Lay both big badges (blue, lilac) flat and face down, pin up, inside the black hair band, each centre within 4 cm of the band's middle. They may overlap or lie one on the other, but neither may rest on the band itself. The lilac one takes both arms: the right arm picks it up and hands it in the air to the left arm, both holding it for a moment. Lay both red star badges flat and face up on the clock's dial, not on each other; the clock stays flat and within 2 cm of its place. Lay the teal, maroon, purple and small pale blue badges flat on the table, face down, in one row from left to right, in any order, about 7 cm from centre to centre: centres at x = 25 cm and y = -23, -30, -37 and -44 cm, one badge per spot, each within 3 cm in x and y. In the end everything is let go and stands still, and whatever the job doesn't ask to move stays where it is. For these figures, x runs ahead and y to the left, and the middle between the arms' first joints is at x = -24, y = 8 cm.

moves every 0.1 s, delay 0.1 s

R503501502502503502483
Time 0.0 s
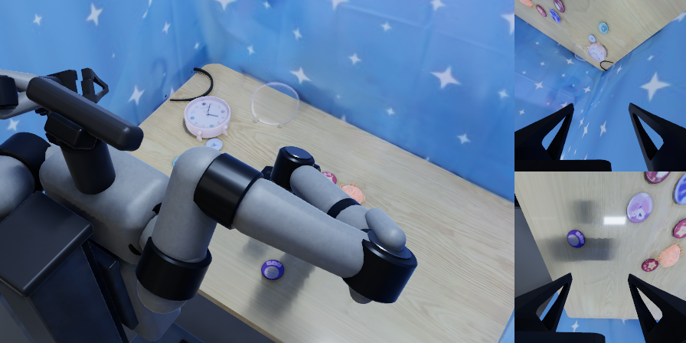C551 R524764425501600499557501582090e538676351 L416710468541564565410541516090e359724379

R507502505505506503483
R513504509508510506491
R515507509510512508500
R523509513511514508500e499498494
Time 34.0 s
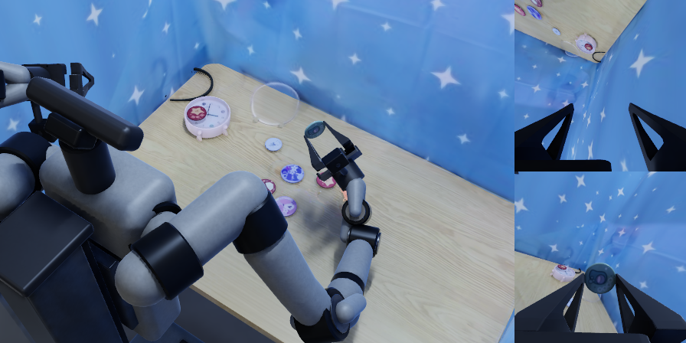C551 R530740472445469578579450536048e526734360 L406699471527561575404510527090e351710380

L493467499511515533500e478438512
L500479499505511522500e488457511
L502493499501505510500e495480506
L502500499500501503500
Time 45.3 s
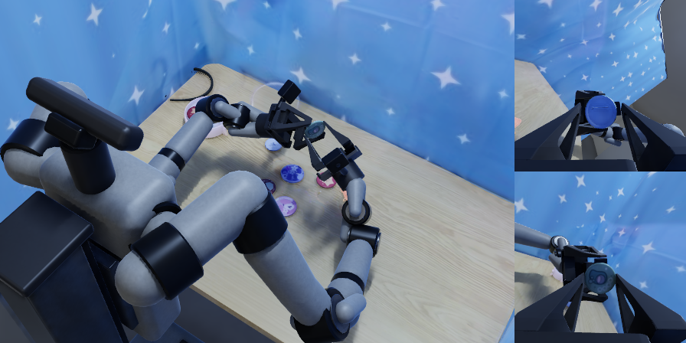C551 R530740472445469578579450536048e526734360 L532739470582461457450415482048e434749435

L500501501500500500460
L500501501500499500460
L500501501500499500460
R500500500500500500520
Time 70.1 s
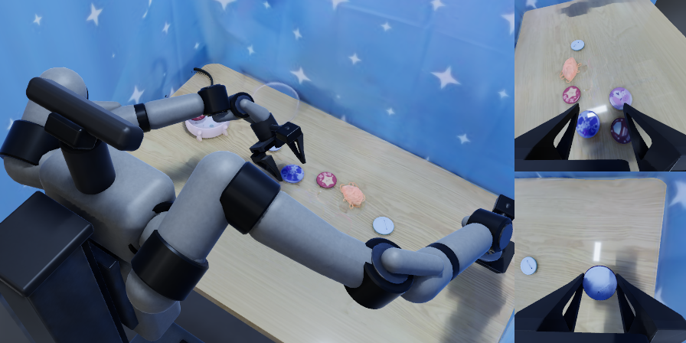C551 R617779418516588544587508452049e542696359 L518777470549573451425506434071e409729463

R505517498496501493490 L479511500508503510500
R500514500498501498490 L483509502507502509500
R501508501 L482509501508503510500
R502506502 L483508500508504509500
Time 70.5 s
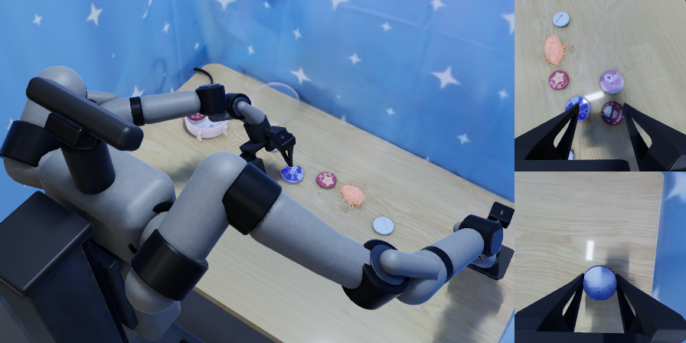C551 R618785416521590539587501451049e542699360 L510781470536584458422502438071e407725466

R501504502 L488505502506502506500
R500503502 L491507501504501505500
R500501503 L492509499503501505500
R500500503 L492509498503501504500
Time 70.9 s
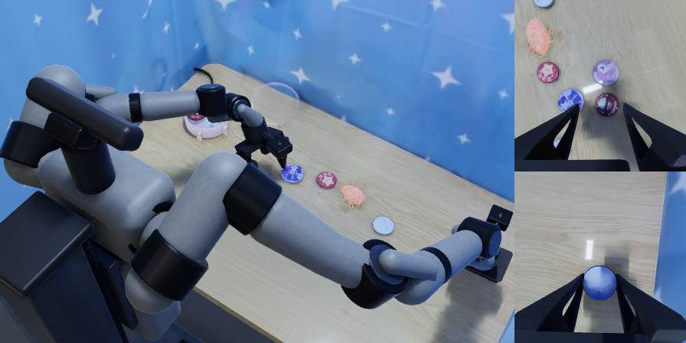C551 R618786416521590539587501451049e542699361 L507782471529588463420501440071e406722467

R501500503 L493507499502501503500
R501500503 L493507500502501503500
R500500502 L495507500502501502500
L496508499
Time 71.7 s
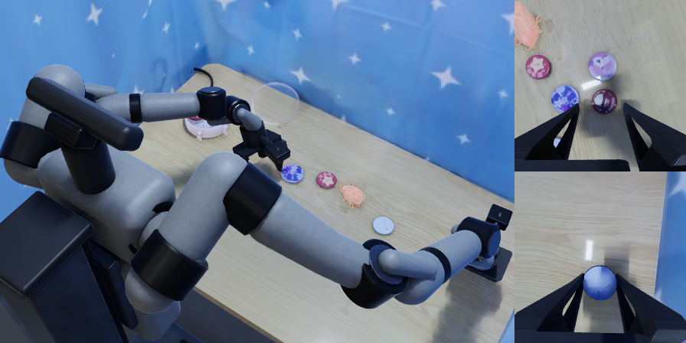C551 R618787416522589539587500451049e542700361 L505785472526590466420501440071e406722467

L498505497
L498505497
L499503497
L499502499
L499502499
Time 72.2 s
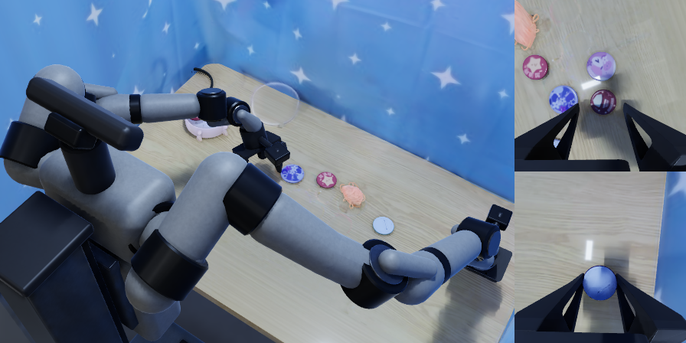C551 R618787416522589539587500450049e542700361 L505786471526590466419500441071e406722467

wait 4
R500506500 L499507499
R500511500 L498514498
R500513501 L498516496
R498513501 L500512496
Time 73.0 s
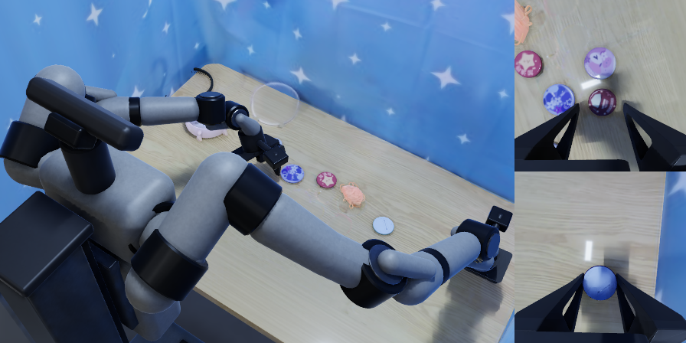C551 R619789416523589538586499450049e541701362 L503790471525591466420500440071e406723466

R498510503 L503506498
R498507502 L504502499
R498505502 L504501498
R498504502 L504500498
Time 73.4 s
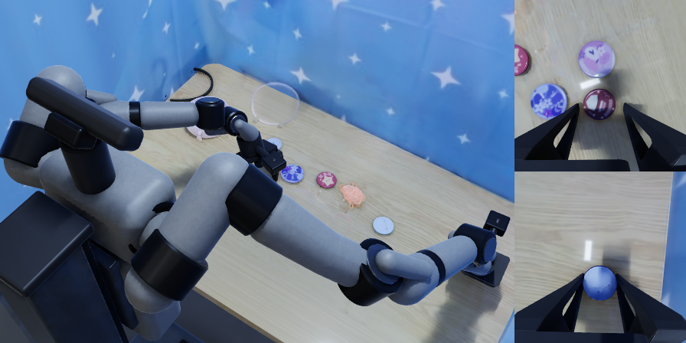C551 R618792416523589539587499450049e541703364 L503793471525591466420500440071e406724466

R499502501 L504500498
R498501501 L504500498
L504501498
L503501498
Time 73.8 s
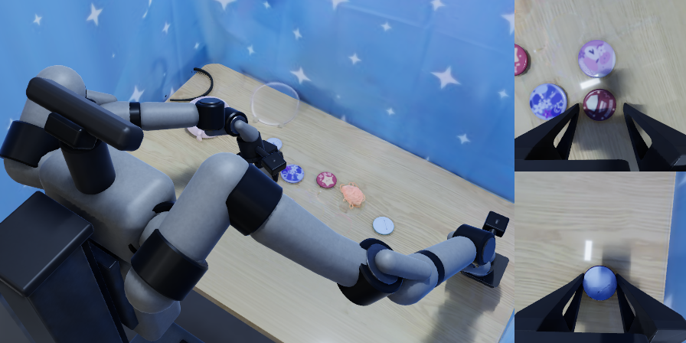C551 R618793416523589539587500450049e541704364 L503793471525591466420500441071e406724465

R499501501501499500514 L503501498499500500460
R499500501501499500511 L503501498499500500460
R499501500500500500510 L502501498499500500460
L501501498499500500460
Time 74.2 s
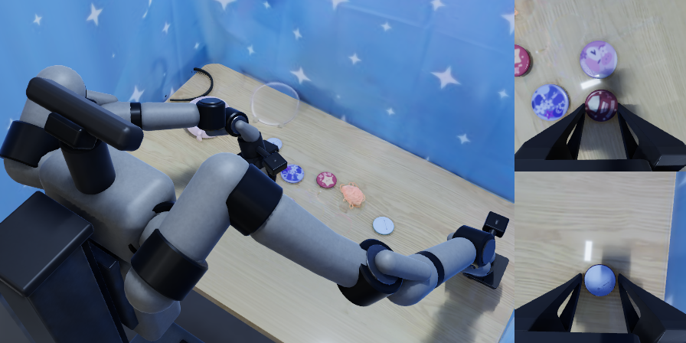C551 R618793416523589539587500450058e541704364 L504793471525591467420501440051e406724465

L501501498499500500460
L501501498499500500460
L501501498
R500493500 L501495497
R500486500 L501489497
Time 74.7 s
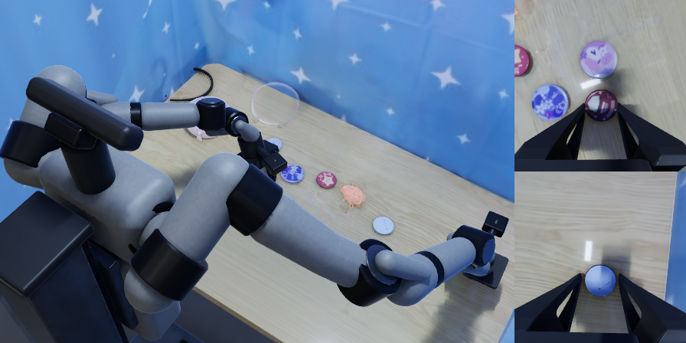C551 R618792417522589540587500451058e541703363 L504793471525591467420501441051e406724465

R502482499502500503500 L503486498494499497490
R503483497504499505500 L503486498489499494490
R499477503509498511500 L509483502486497491490
R497472503512498514500 L513484499484497490490
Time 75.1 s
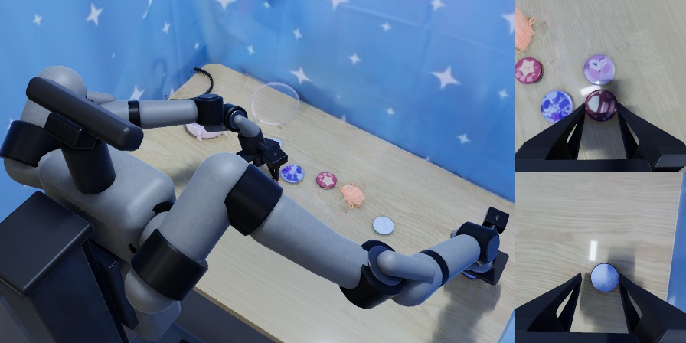C551 R615788418512588546588512454058e542700362 L506788470533584457420500439051e406726465

R494464507512498514523 L521483494484497489490
R489462510511498513523 L529480490484497488490
R492472508508499509513 L525482491489498490490
R490473509508499508500 L524482493491497491490
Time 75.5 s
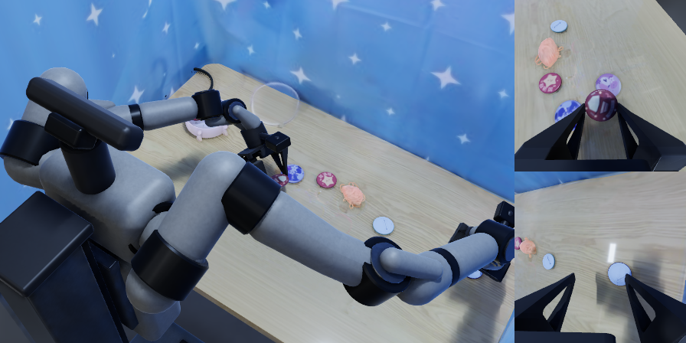C551 R611777420495582557585533459080e542696360 L514782468546569444423499436051e408730462

R483471513509499510500 L527480493490496490490
R484470512509498510500 L529480494490496489490
R481467513510498512500 L533475492489496487490
R474463516511498514500 L536471491488494485490
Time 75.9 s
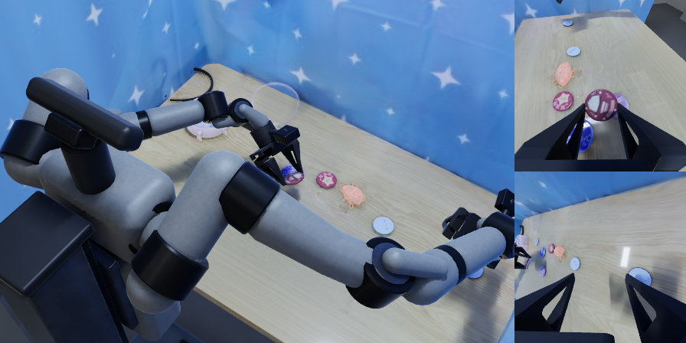C551 R604767425482572567579551466080e543692357 L523777465556555438426500433051e413734459

R470459520513497515500 L538465490488493483490
R471460519513497515500 L537464489488493482490
R470463518512497516500 L533462489489493481490
R468464519512497516500 L530461490490493481490
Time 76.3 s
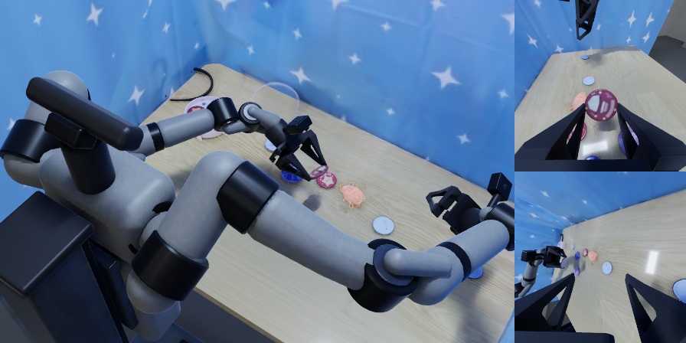C551 R590753433465553577566572481080e542689354 L537765461572531438434506426051e419739454

R468464520513497516500 L527459490491494481490
R468464520513497515500 L526455490492494480490
R467468519513497515500 L523452491493493479490
R465469519513496516500 L520452491494493479490
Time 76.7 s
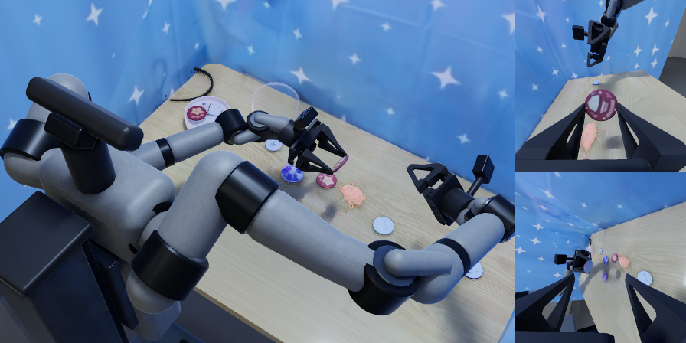C551 R577739442452528583549587499080e542687352 L546750456582505443443514419051e424744447

R469476515511497515500 L515458493495495481490
R476483512508498513500 L511465495496496484490
R483488509507498510500 L509472498496496487490
R489492505505499506500 L506483500497497492490
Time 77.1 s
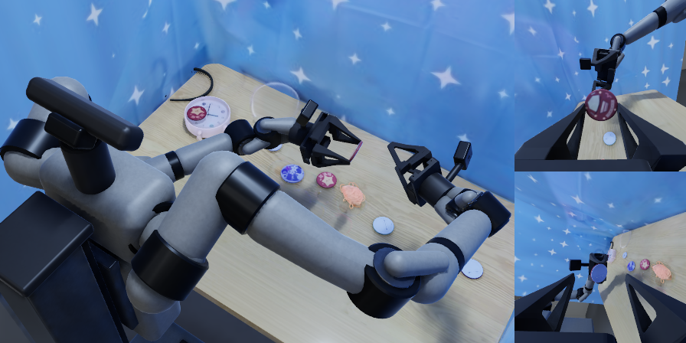C551 R567731447446509583533594512080e542687351 L551737452584484448451523416051e428746441

R488493505505499507500 L504486500498498491490
R489494505506499508500 L504485500499498490490
R491494505506499508500 L504486501498498490490
R492495505505499506500 L504487502498498492490
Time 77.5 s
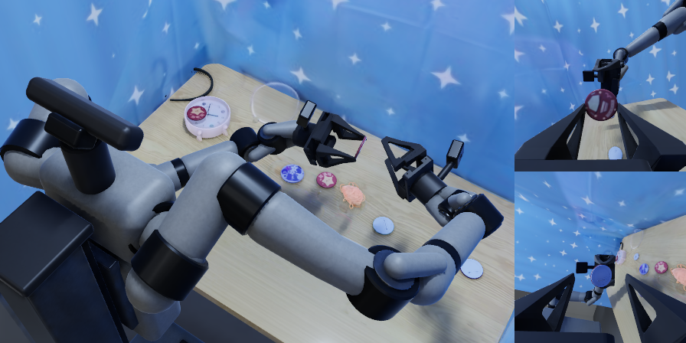C551 R562729449444498583524595519080e542689352 L553733451582474449456527414051e431747438

R493496505504499505500 L503490503498498494490
R495496503503499504500 L502492502499499495490
R495497503503499504500 L502493503499499494490
R496497503503499504500 L503493503499498493490
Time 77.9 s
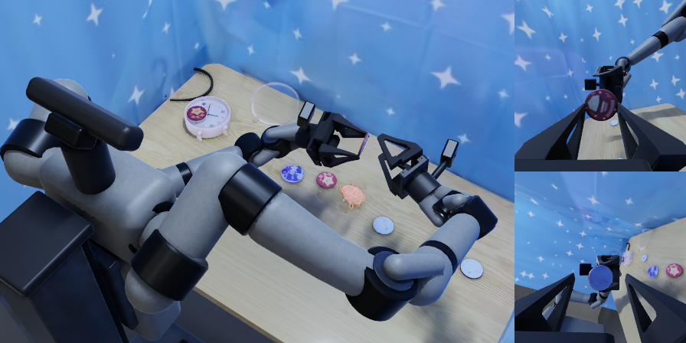C551 R560728450443492582519596523080e542691352 L554731451581467451459529413051e434747436

R495497504504499505500 L504492501499499493490
R495497503504500505500 L504492500500499492490
R497498502503500503500 L502494502500499495490
L501495502
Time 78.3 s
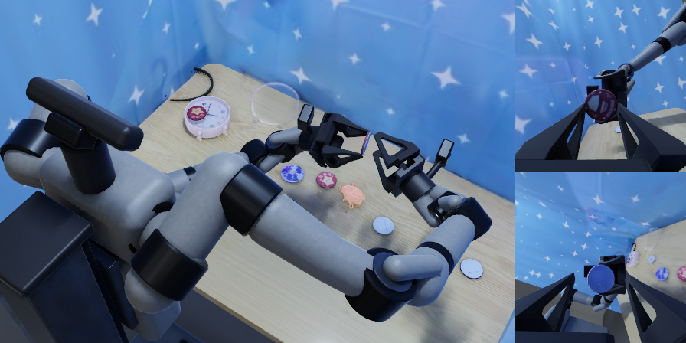C551 R558728451443486581514595526080e542692353 L555730450578460453463531412051e438746435

L500497503
L500496502
L500497502
L500497502
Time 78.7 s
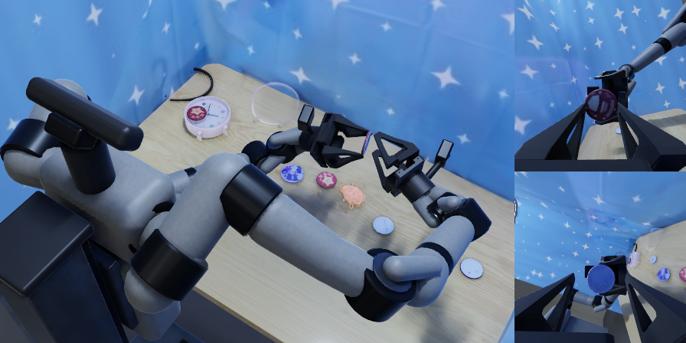C551 R558728451443485580513595527080e542692353 L555730450578460453463531412051e438746435

L500498502
L500498502
L501498501
hold
hold
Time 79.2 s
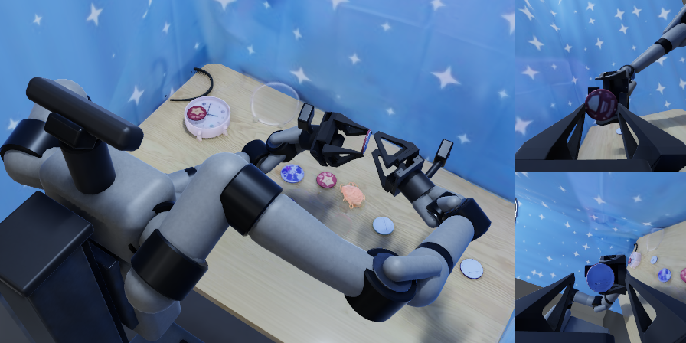C551 R558728451443485580513595528080e542693353 L555729451578459453464531412051e438746435

hold
hold
R492500502
R485500504
R487501505
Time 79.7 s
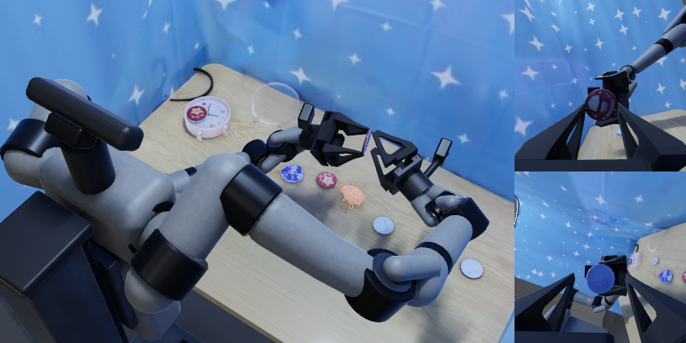C551 R555726453442483580513595530080e542692352 L555729451578459453464531412051e438746435

R496503503
R500503501
R500502500
R501502500498501500460
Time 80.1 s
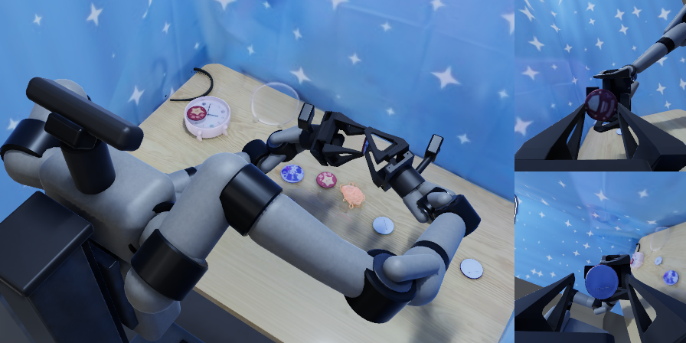C551 R553727453442483580513595529080e542692352 L555729451578459453464531412051e438746435

R500502500498501500460
R500502499498500500460
R500501499499500500460
R501501499499500500460
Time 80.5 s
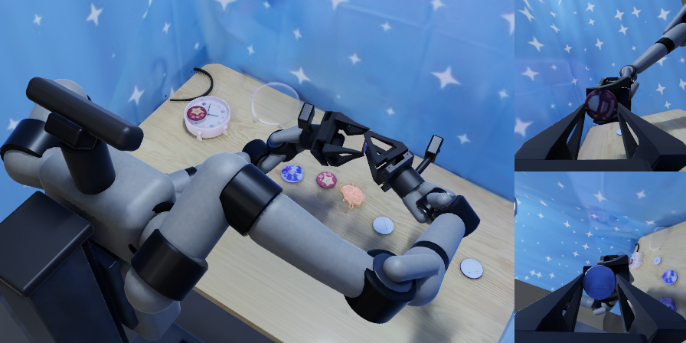C551 R554727453443484580513595528049e542692352 L555729451578459453463532412051e439746435

R500501499499500500460
L500501501500500500519
L499501501500500500519
L499501501500500500517
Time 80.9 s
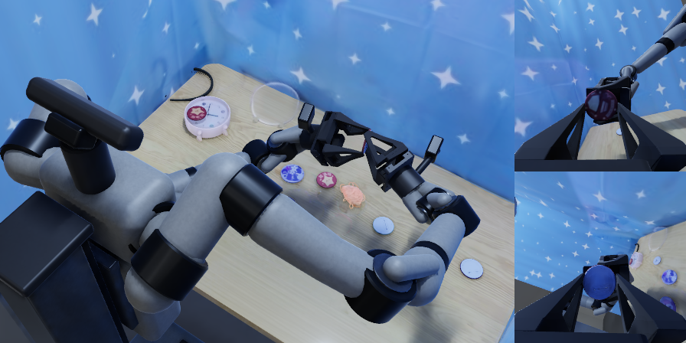C551 R554727453443485581513595527049e542692352 L555729451578459453463531412066e439746435

hold
hold
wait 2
R506500498 L495500501
R511500496 L489500504
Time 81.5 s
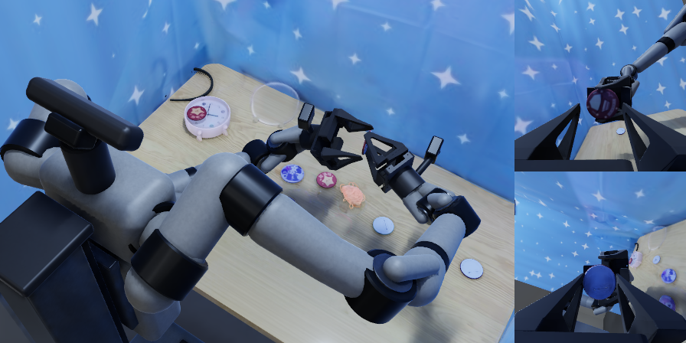C551 R554728453443485581513596527049e542692352 L555729451578460453463532413068e437746435

R513501495499500496490 L487501506501499504500
R510499497498501493490 L489506505501499508500
R512502496495501488490 L488510508504498514500
R518507492491502482490 L486513508505499518500
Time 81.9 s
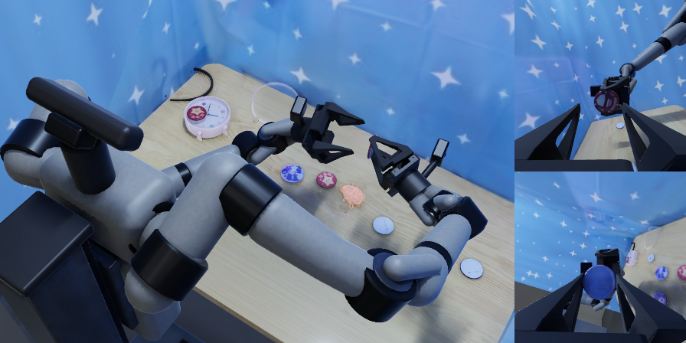C551 R557730451442493581519596522049e542690352 L550729455582468453461530413068e430747438

R523512489491502480490 L480517517507498520500
R525514488491502480490 L478520522507498520500
R525519488491501482490 L478521525507498519500
R527520487492502483490 L478521528507498517500
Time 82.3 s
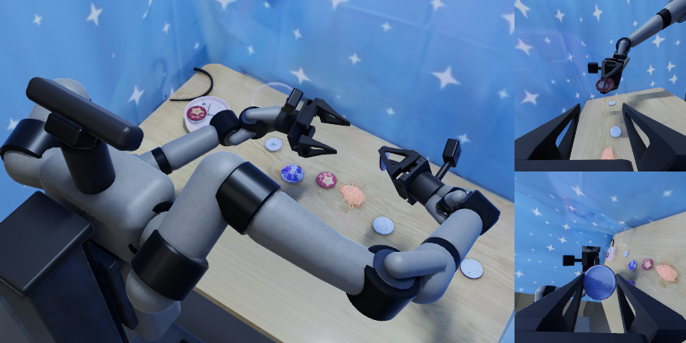C551 R565736447445518581543590509049e542687351 L542736462588495453456525414068e419747444

R521513491495502488490 L484515520505499512500
R519515491494501488490 L485516519505499512500
R524519489493501485490 L483519521505499515500
R521514491495502487490 L484515521505499513500
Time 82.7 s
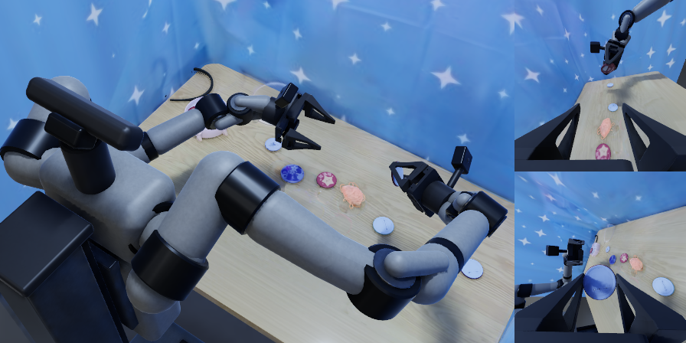C551 R573744442451535580559581500049e542686350 L535744470588515454452522415068e412743450

R519514492495502488490 L484515522506499513500
R522519489493502485490 L483519521506499515500
R518517490494501488490 L486516520505499512500
R518517490494501488490 L486516520505499512500
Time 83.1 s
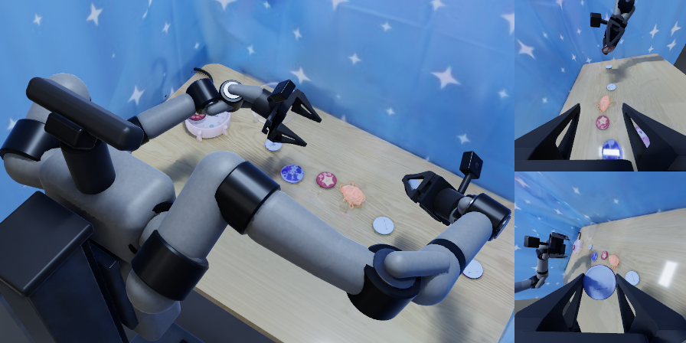C551 R580749440460548578571570494049e542686350 L529750477584533457450519416068e408739456

R520521489493501486490 L484520523505498515500
R518519490494501488490 L485520521505498514500
R516522489493501489490 L485519520505499513500
R519527487492502486490 L484522519505500515500
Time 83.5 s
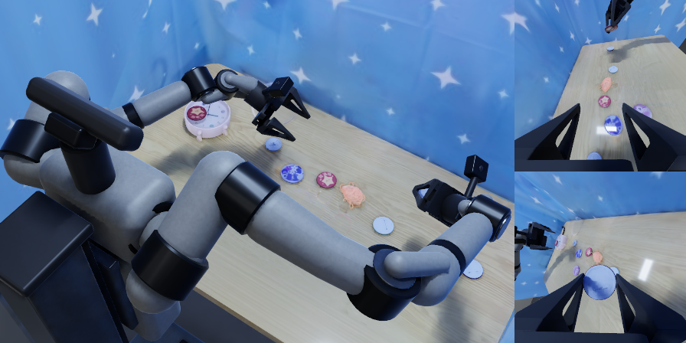C551 R587755436470561574582556488049e542686350 L524756486578549462449515415068e407734460

R515523489493501488490 L486521517504499513500
R513523490493501489490 L487520518504499513500
R517525490493501487490 L485524518505499516500
R513522492494501489490 L487520517505499513500
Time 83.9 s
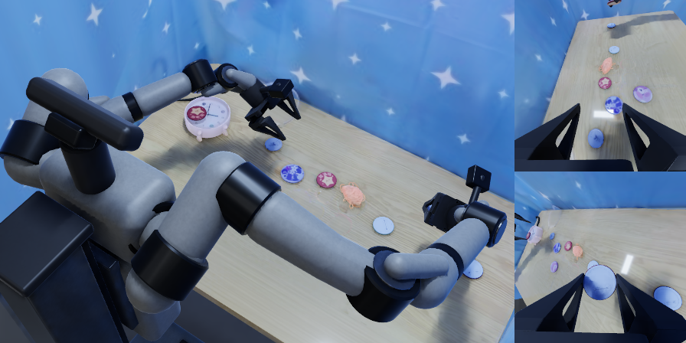C551 R595764432485572568591538480049e542687350 L518766493567566466448509415068e407729464

R510525492494500490490 L487519518505499513500
R514528491493501486490 L486525518505499515500
R511524494494501489490 L489522514504499513500
R507524493493500490490 L493518511504500512500
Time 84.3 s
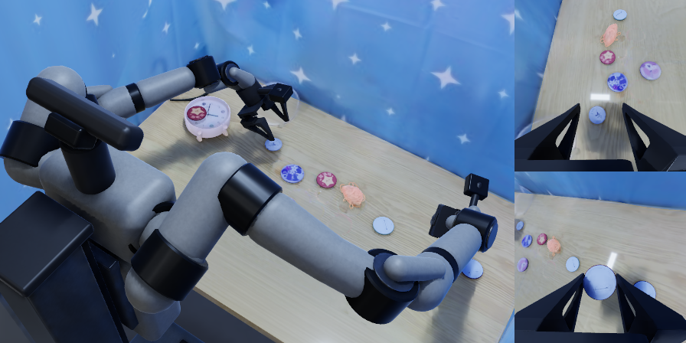C551 R599773429498579561595521476049e542690351 L512775501554579472449505414068e410724467

R507521495494500489490 L495517509504500512500
R507520495495501489490 L496515508503500511500
R503515496496500494490 L498509505502500507500
R500512500497499496490 L500508502502500505500
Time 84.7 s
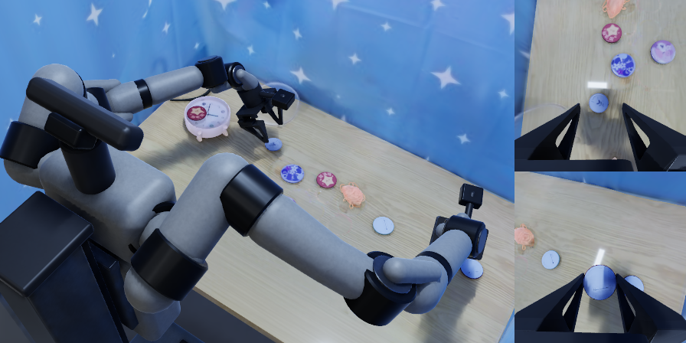C551 R602779427509583555596507474049e541693351 L509781505543587476449501414068e414721468

R502510500498500496490 L500509501502500505500
R502511499498500496490 L499511501501500505500
R500512498498500497490 L499508501501500504500
R500510498498500497490 L500505500
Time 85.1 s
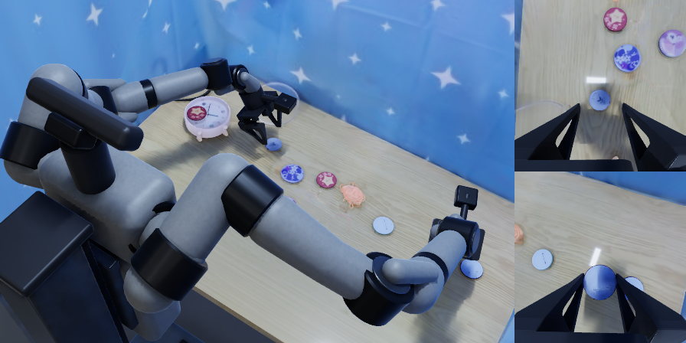C551 R603782427513583554596502473049e541694352 L508784506538590478449500414068e416720468

R501507498 L501503499
R501506499 L501505499
R500507500 L501506499
R501508499 L502506499
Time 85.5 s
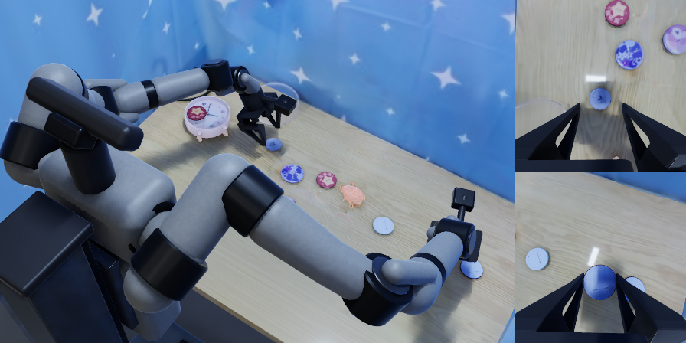C551 R603784427514584553596500473049e541695352 L508786506537590478449499414068e417720468

R501507499 L502505498
R500505499 L502503499
R500503499 L501502499
R500502499 L501502499
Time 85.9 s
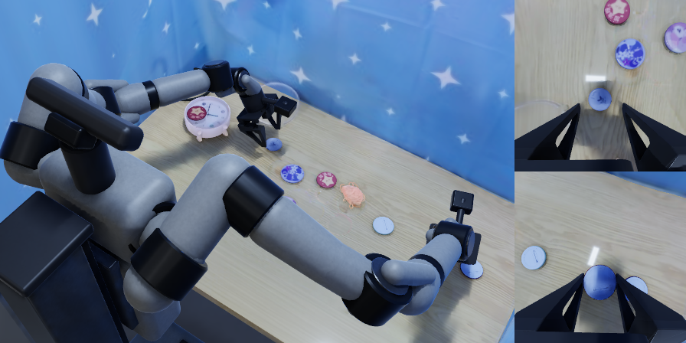C551 R603785427514584553596500473049e541696353 L508787506537590477449499414068e417720468

R500502499 L501502499
R500502499 L501502499
R500502499 L502501499
L501501499
L501501499
hold
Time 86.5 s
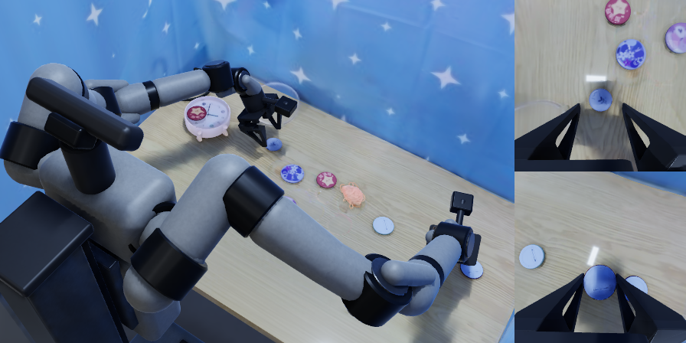C551 R603786427515584552596500473049e541697353 L509787506537590478449500414068e418721468

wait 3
R500506500 L502507498500500501500
R500512500 L504512498
R498514500 L505512497
R497511502 L504509497
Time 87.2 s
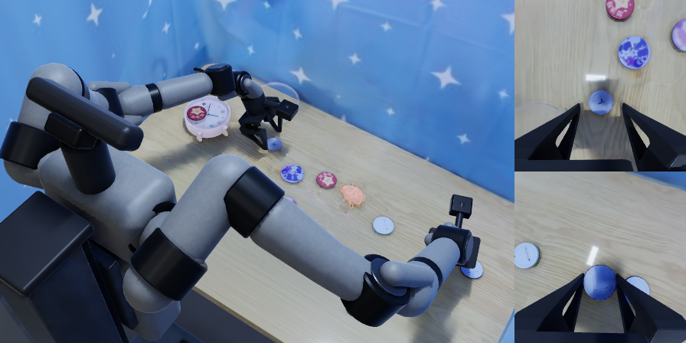C551 R603790426515584552596500473049e541699354 L510790505536591478449499414068e420721467

R499507502 L502505499
R501505502 L501503501
R500504501 L501502502
R500503501 L501501501
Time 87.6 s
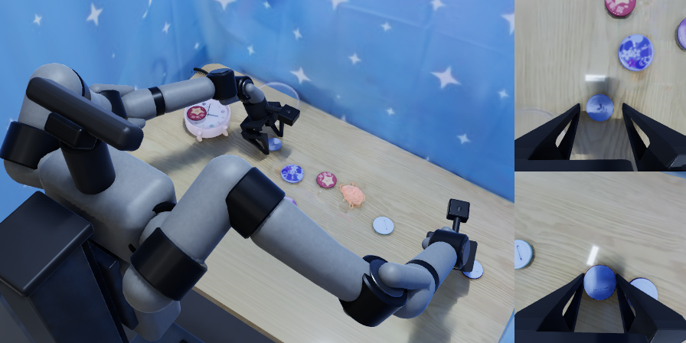C551 R603793426515584552596500473049e541701355 L510793505536591478448499414068e421722467

L500500501
L500501501
hold
L500502501
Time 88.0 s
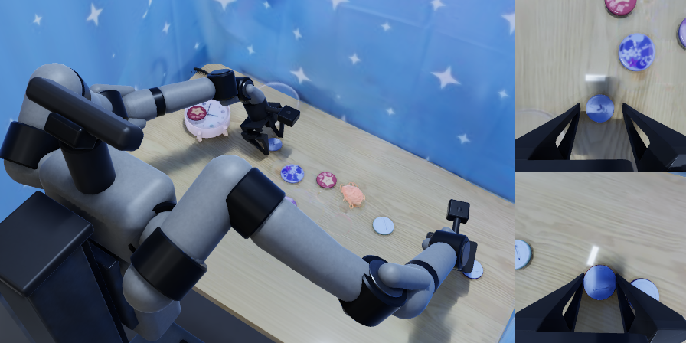C551 R603793426515584552596500473049e541701355 L510793505536591478448499414068e421722466

R499500501500499500514 L500502501500500500460
R499500501500499500512 L500502500500500500460
R499500501500500500511 L499501500500500500460
L498501500499500500460
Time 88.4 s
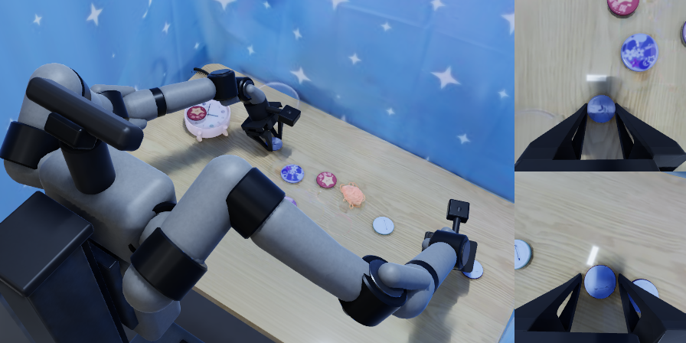C551 R603793427515584552597499474059e541701355 L511793506536591479448501414043e422722466

L498500500499500500460
L498501499499500501460
hold
R500493500 L499495500
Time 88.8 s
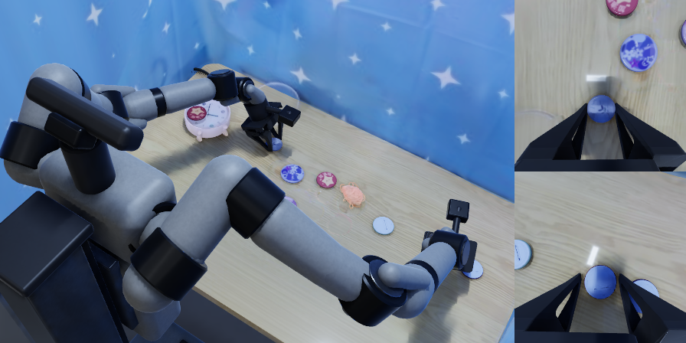C551 R603793427515584552597499474059e541701355 L511793505536591478448500415043e421722466

R500485500 L499489500
R501481500502499504500 L500486501500500496490
R504482499503499506500 L501487502500500491490
R497479504505498513500 L501487501498499486490
